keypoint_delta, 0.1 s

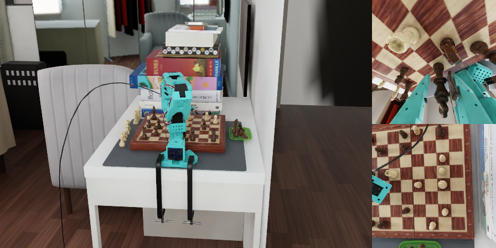R -34 428 1143, 0 100 -2, 74 -2 -67, 17. Camera 492, 0 34 94, 100 1 0

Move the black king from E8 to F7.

R490492512513499489488500510
